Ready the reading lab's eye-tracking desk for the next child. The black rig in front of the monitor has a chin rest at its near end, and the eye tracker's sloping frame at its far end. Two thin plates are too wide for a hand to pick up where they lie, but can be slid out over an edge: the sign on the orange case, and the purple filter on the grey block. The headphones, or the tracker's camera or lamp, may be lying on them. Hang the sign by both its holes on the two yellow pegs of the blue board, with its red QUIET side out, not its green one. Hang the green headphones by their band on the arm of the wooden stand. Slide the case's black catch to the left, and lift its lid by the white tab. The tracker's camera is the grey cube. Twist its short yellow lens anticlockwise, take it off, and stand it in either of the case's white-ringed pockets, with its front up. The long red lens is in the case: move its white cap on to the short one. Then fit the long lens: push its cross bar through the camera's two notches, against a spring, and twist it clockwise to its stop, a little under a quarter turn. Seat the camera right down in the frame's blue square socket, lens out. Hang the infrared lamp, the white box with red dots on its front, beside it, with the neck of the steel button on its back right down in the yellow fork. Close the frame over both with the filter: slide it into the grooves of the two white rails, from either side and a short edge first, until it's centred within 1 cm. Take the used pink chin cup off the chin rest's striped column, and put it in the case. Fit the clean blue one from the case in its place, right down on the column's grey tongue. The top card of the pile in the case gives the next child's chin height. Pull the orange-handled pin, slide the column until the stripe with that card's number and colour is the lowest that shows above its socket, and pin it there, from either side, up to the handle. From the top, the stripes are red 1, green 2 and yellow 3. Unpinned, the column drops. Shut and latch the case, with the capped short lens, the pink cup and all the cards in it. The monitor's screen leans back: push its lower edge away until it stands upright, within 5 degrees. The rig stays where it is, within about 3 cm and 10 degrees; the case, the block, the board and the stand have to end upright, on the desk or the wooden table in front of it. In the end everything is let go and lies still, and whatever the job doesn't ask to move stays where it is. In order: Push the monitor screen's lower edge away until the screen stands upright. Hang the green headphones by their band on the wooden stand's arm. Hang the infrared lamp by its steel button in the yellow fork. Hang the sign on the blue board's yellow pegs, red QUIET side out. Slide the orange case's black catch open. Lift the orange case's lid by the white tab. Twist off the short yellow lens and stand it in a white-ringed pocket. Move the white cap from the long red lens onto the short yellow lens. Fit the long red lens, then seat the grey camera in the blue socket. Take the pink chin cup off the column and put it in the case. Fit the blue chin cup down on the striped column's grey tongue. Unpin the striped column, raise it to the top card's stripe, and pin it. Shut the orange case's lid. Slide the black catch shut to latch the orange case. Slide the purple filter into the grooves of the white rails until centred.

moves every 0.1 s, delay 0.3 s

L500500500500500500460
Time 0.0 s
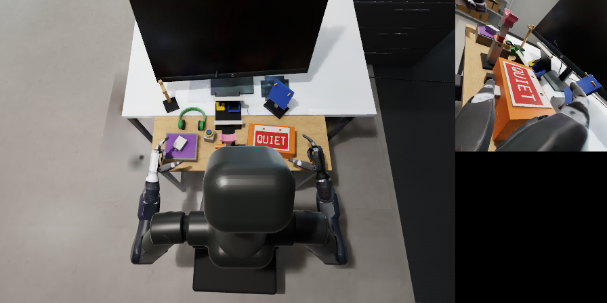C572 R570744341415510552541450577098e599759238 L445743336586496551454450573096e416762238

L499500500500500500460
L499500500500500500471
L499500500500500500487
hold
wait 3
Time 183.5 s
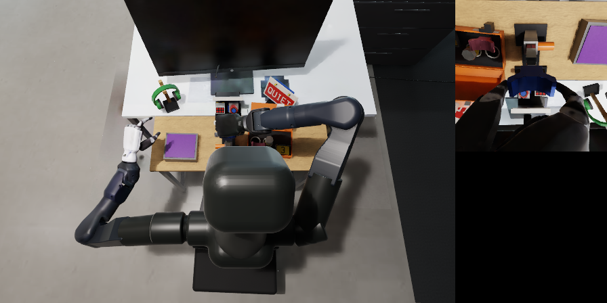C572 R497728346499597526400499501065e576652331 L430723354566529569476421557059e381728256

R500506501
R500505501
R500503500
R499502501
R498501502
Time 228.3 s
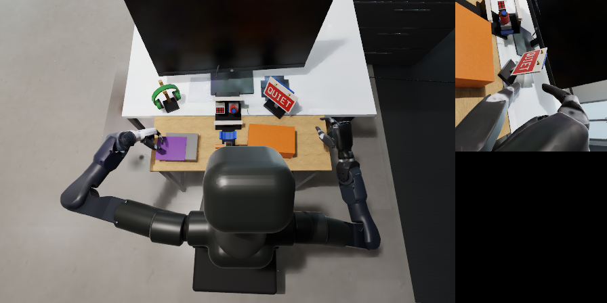C572 R587722358443538573522422558031e621742253 L429754345550579464505539592023e378704283

L489485511491489497500
L490489510490490497500
L492491510490490496500
L494494509489490496500
L496498508489490496500
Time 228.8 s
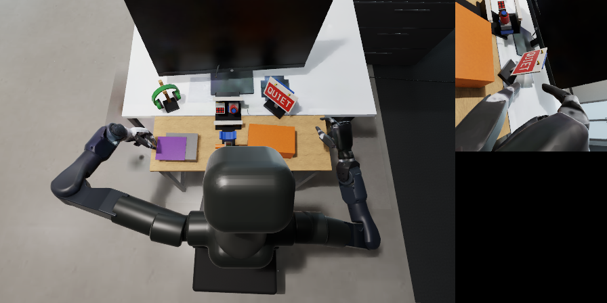C572 R587722358443538573522422558031e621742253 L422752346563564457490562578023e379690289

L497500508489490496500
L497502507489490496500
L498506506488490497500
L499508505488490497500
L501511504488490497500
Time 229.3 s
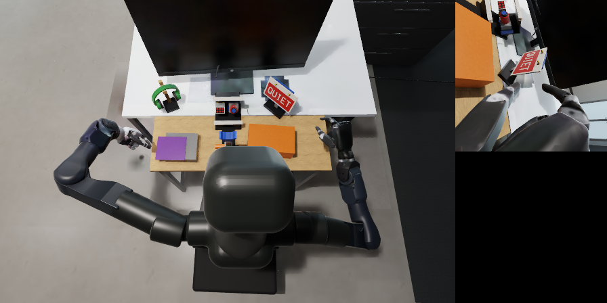C572 R587722358443538573522422558031e621742253 L416753347576548457481580557023e382685296

L501513504488490497500
L502517502488490497500
L504518502489490497500
L505513502493494499500
L505512501494496500500
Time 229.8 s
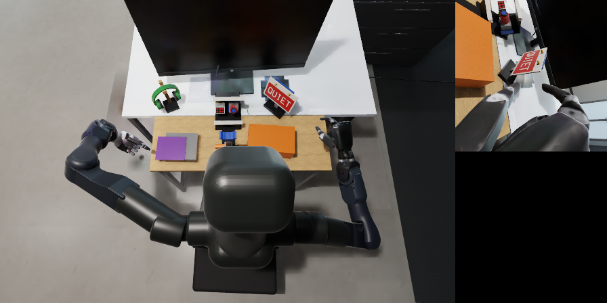C572 R587722358443538573522422558031e621742253 L413760347587533465477592531023e387686305

L506509503495496499500
L506508503496497499500
L506508502497498499500
L506505502498498499500
L506504503498498498500
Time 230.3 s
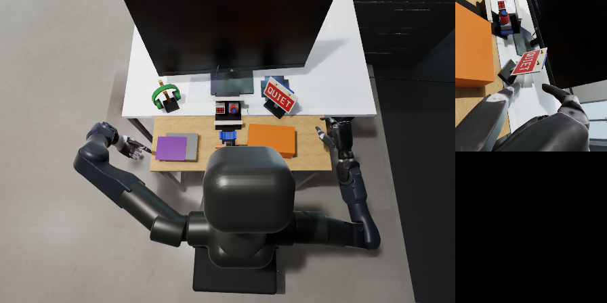C572 R587722358443538573522422558031e621742253 L412767347592527472476596515023e391690311

L506505503498498499500e508503510
L507507503498498499500e508503510
L506504502
L506500505
L506498505
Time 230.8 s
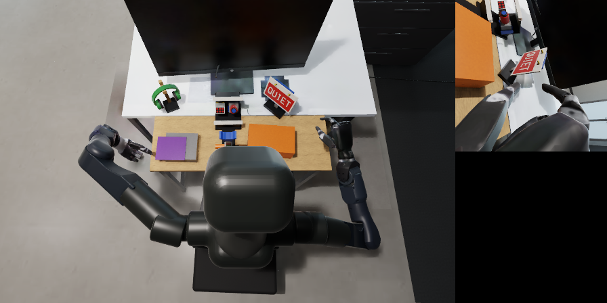C572 R587722358443538573522422558031e621742253 L412770346594524476477597507023e393692314

L506498506
L507498506
L506498504
L503499502
L502499502
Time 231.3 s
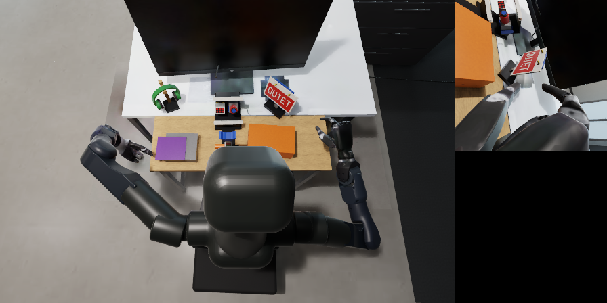C572 R587722358443538573522422558031e621742253 L412771346594525475476597507023e394693315

L501499501
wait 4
L507501499
L512502498500499500500
L514501497
L509501497
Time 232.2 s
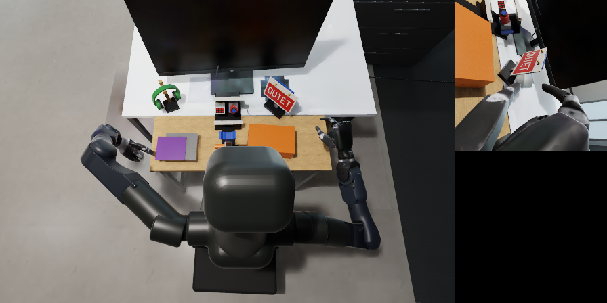C572 R587722358443538573522422558031e621742253 L414771346594524475477597508023e394693315

L506500497
L506501497
L505501497
L505501497
L505502496
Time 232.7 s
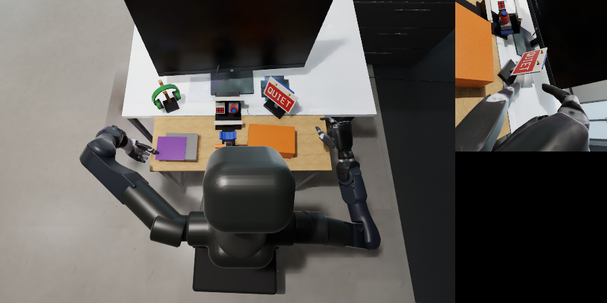C572 R587722358443538573522422558031e621742253 L420772346594524475478597509023e395691315

L502502497
L500501497498499500474
L498501498499499501474
L497501498
L498501498
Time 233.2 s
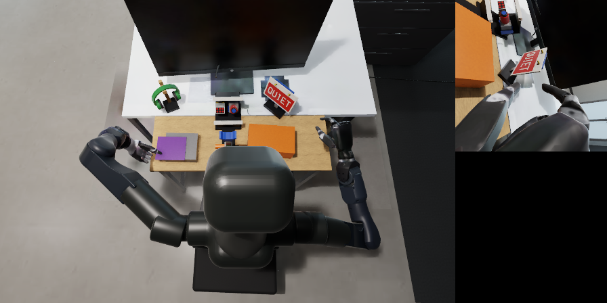C572 R587722358443538573522422558031e621742253 L423773346594523476478597509014e395690316

L498501497
L498501497
L498501498e503499503
Le503499503
hold
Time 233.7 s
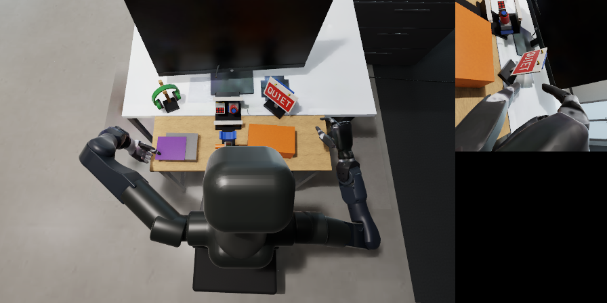C572 R587722358443538573522422558031e621742253 L423772346594524476478597509002e395690316

hold
hold
L501488501
L501477500
L501470501
L498468503
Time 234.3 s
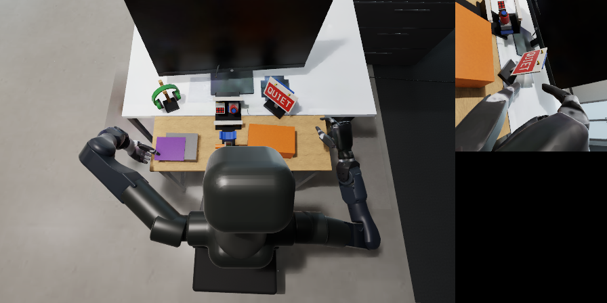C572 R587722358443538573522422558031e621742253 L422772345594524476477597507003e395688316

L499479503
L500489503
L500496501
hold
hold
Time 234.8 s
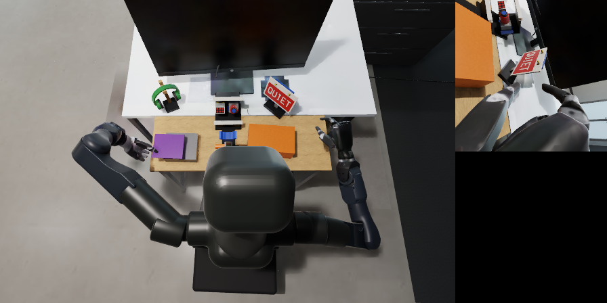C572 R587722358443538573522422558031e621742253 L422762345594525475476597508003e396680315

hold
hold
hold
hold
hold
hold
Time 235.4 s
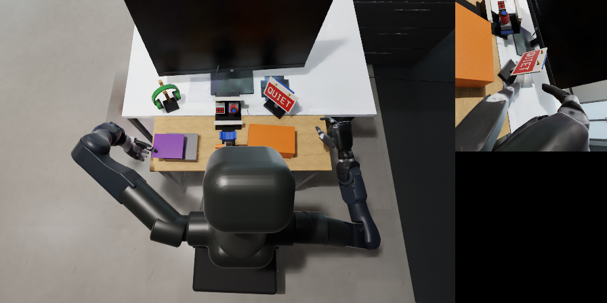C572 R587722358443538573522422558031e621742253 L422762345594525476477597508003e395679315

L504502506503500499500
L508504511506501499500
L513504521511501500500
L517503529515501499500
L520499533516501498500
L520497533515500499500
L516497525511501499500
L517496525511501499500e501505502
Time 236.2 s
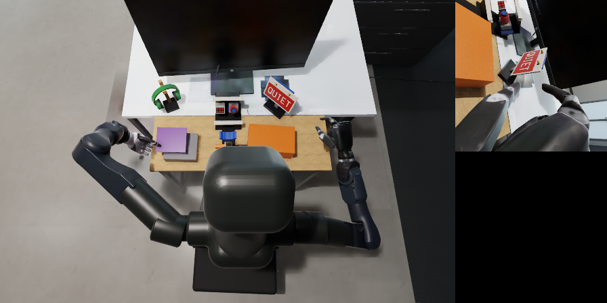C572 R587722358443538573522422558031e621742253 L426762354594527481477595523003e396680315

L518496531514499499500e502506503
L515496526512499499500
L517498525512499499500
L521499529514498499500
L519499522511499498500
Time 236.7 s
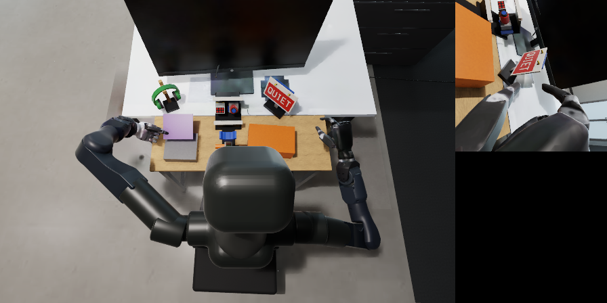C572 R587722358443538573522422558031e621742253 L433759367595529489478587543003e397682317

L521502519511499498500
L520505521512497499500
L520504517510498499500
L519506512508499499500
L517507510508499499500
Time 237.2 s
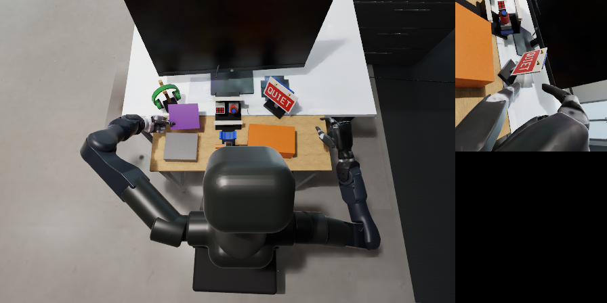C572 R587722358443538573522422558031e621742253 L440758379596530500476577560003e399684319

L516507508507499499500
L513506506505499499500
L509504504504500499500
L509502503
L510502502
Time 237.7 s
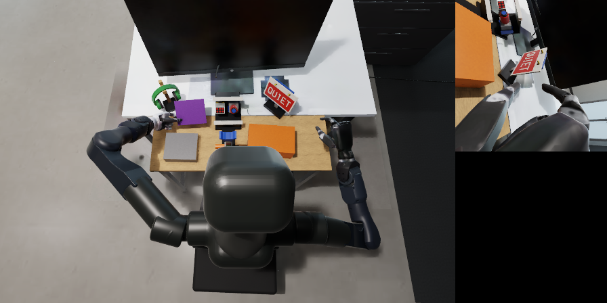C572 R587722358443538573522422558031e621742253 L447761384596529507475568569003e400689321

L511501503502500499500
L512501503503500499500
L511501503503500499500
L508501502
L505500502e498505499
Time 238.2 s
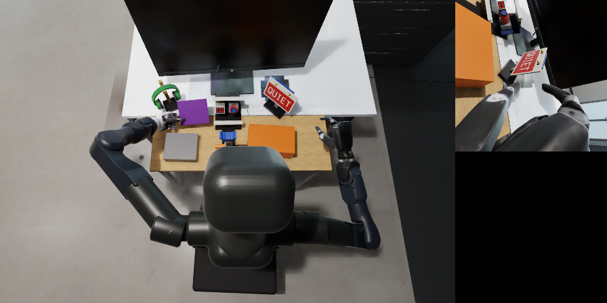C572 R587722358443538573522422558031e621742253 L450762385596528508475566570003e401691322

L503499502e498504498
hold
hold
hold
hold
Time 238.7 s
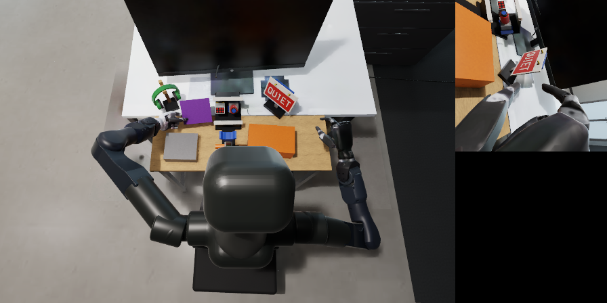C572 R587722358443538573522422558031e621742253 L453762385596526508476566571003e402692322

hold
hold
L503500500
L506501500
L508501499
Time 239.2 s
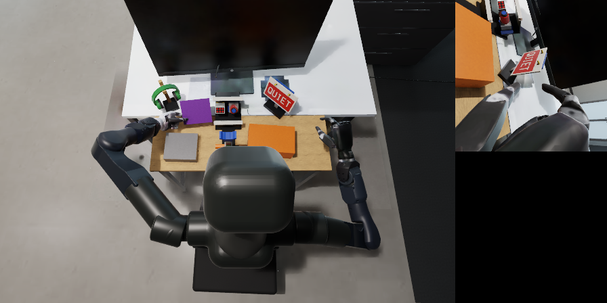C572 R587722358443538573522422558031e621742253 L453762385596526508476565572003e402692322

L508501499
L508502498
L507502497
L508501499500501500500
L509499501500502501500
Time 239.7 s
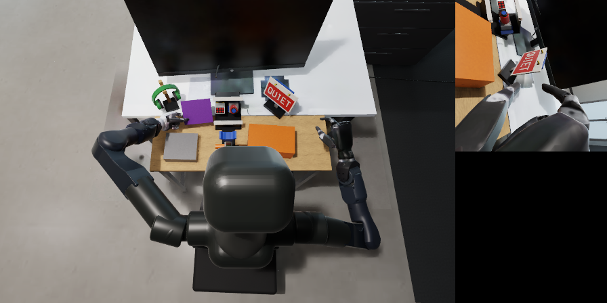C572 R587722358443538573522422558031e621742253 L454763385596527509475565572003e402692323

L508499501
L508498502500502501500
L508498502499503502500
L509498503500503503500
L506498503500502502500e502500502
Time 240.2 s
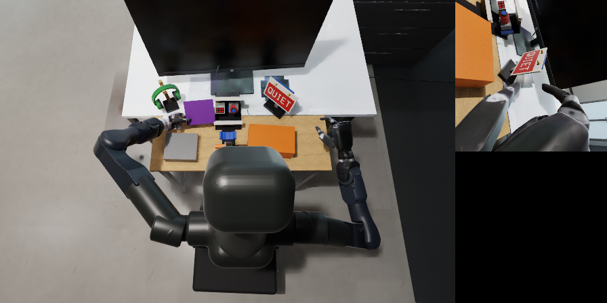C572 R587722358443538573522422558031e621742253 L457763385596528508475565572003e403692324

L503500501
hold
hold
hold
hold
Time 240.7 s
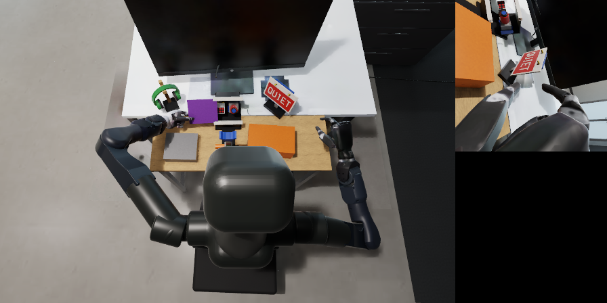C572 R587722358443538573522422558031e621742253 L460762386595530504476565572003e405692325

hold
L508500501
L518499501
L526500501
L530500501500501500500
L531499501
L531499500
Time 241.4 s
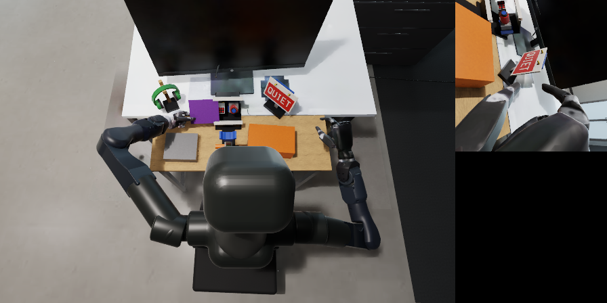C572 R587722358443538573522422558031e621742253 L463762386595531505475564572003e406692326

L531499500
L530499500499501500500
L520499499
L517499500e506505504
L517499500e506506503
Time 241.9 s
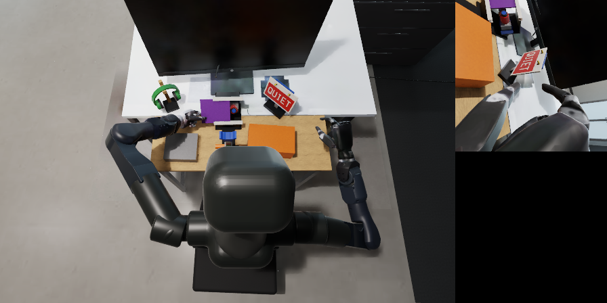C572 R587722358443538573522422558031e621742253 L476762387595531504475564573003e412693330

L518499500
L515500499
L512500499
L510500499
L510500500
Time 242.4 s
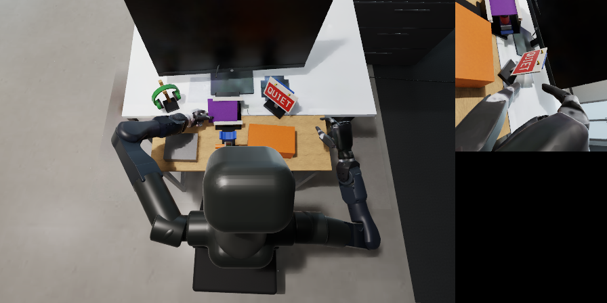C572 R587722358443538573522422558031e621742253 L484762387595532504475564573003e416694332

L510500500
L510500499500501500500
L510499499
L507500499
L504500500
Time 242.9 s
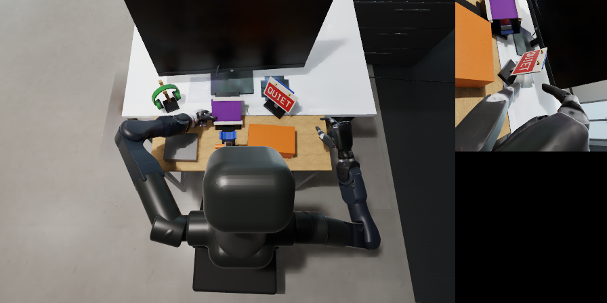C572 R587722358443538573522422558031e621742253 L488762387595532503476564573003e418695334

L502500499
L502500499
hold
hold
hold
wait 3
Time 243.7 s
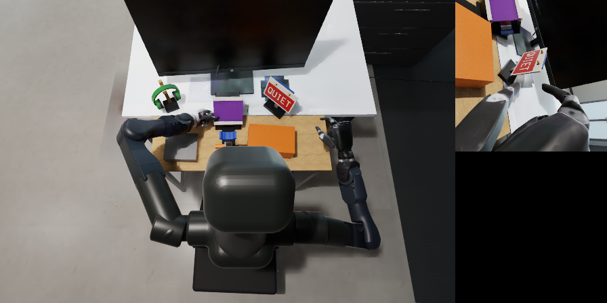C572 R587722358443538573522422558031e621742253 L490762387595532503476564573003e419695334

hold
L500500500500500500525
L499500500500500500525
L500500500500500500514
hold
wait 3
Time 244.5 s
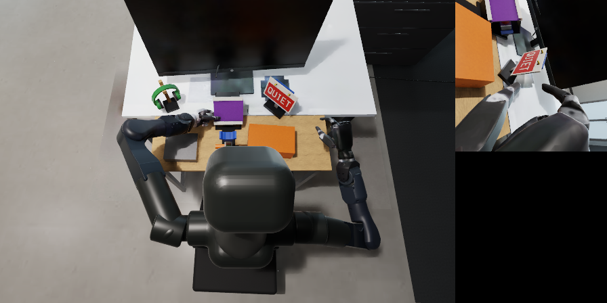C572 R587722358443538573522422558031e621742253 L490762387595532503476564573019e419695334

L488501499
L476501499
L465500498502499501500
L459500497504498502500
L461495490511498502500
L465492484516498503500
L466490481517497503500
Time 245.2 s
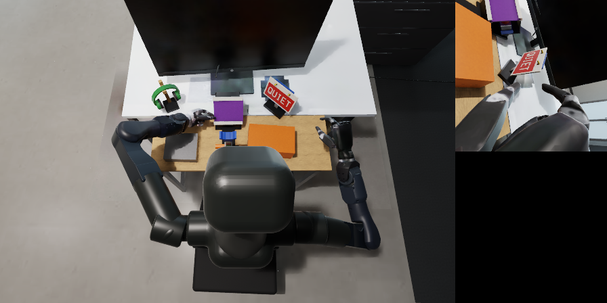C572 R587722358443538573522422558031e621742253 L482761387595532503477563574019e414694331

L467489481517497504500e464507468
L469487482517496504500e465510466
L468486484517495503500
L471485484517496504500
L473483486518496505500
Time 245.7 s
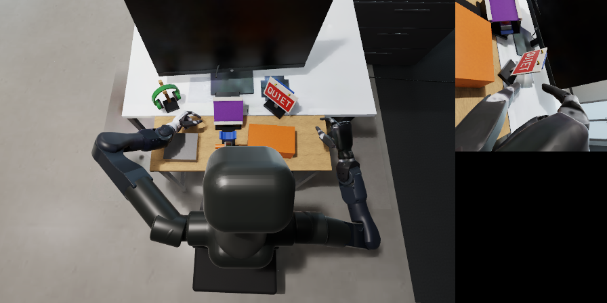C572 R587722358443538573522422558030e621742253 L468755379593534515472536589019e400693321

L475482486518496505500e478509469
L475483486516495506500e478511467
L474483487516494507500
L476483487516495508500
L478482487516496508500
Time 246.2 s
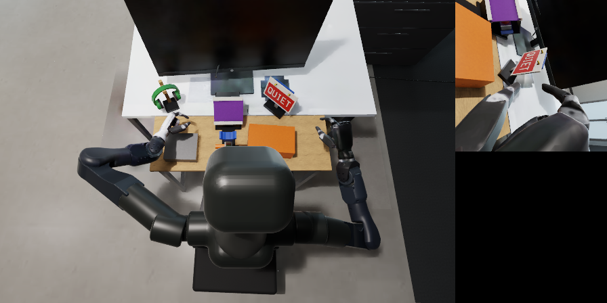C572 R587722358443538573522422558030e621742253 L456745373589533532465502594019e389696308

L479481488516496509500e487505473
L479482488516496510500e486507470
L477483486516495510500
L476486485514496511500
L477485485515497511500
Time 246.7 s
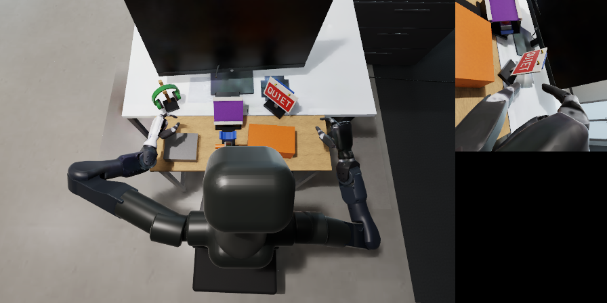C572 R587722358443538573522422558030e621742253 L447735367581533548462468587019e382697297

L477484485515496512500e491500472
L477486485514496513500e491501470
L479491485511497510500
L483497488507498507500
L488497492505498506500
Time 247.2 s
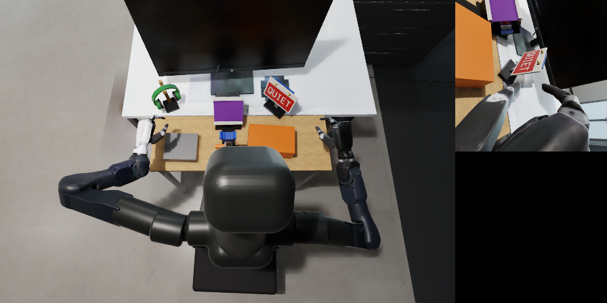C572 R587722358443538573522422558030e621742253 L438727360573531562467437571019e378697286

L490497494505498505500
L492498495504499504500
L492499495503499504500
L492498495503499504500
L492497495504499504500
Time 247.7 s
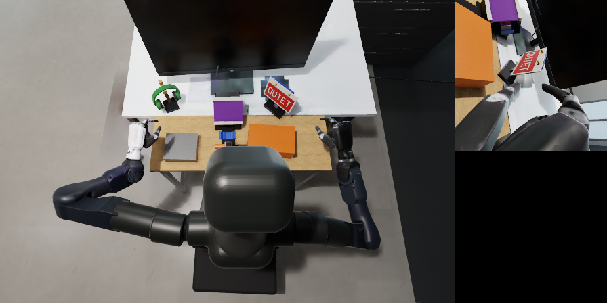C572 R587722358443538573522422558030e621742253 L433724356568530567472426562019e376697278

L493498495503499504500e498505487
L495500497
L496503498
L498502498
L499500499
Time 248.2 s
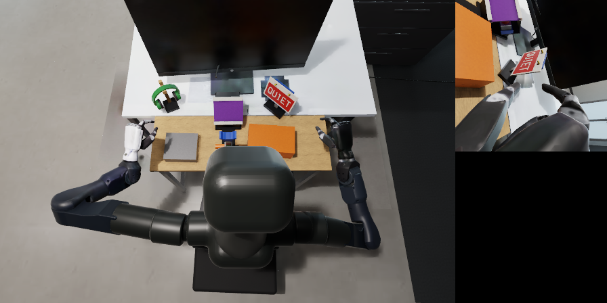C572 R587722358443538573522422558030e621742253 L430722354566529569475422557020e375698274

hold
hold
hold
hold
hold
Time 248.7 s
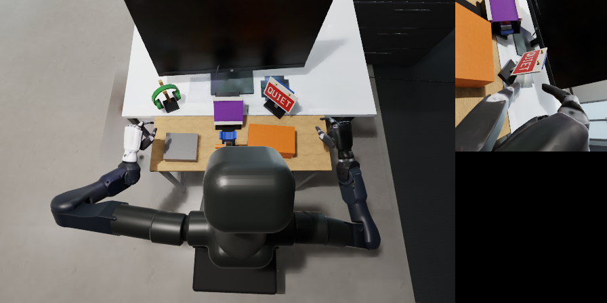C572 R587722358443538573522422558030e621742253 L430723354566529569475422557020e375699273

hold
hold
hold
hold
hold
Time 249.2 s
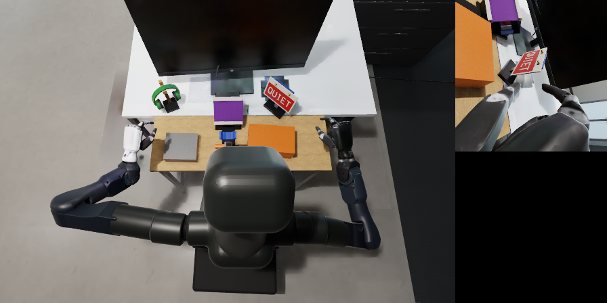C572 R587722358443538573522422558030e621742253 L430723354566530569475422557020e375699273

hold
hold
hold
hold
hold
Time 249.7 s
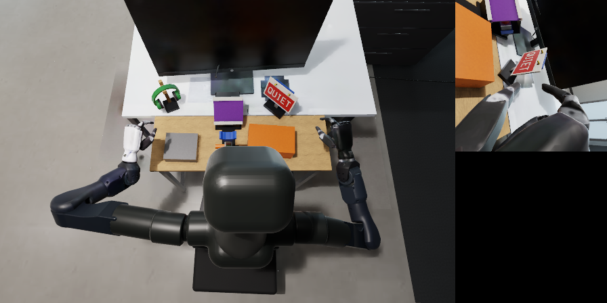C572 R587722358443538573522422558030e621742253 L430723354566530569475421557020e375699273

done
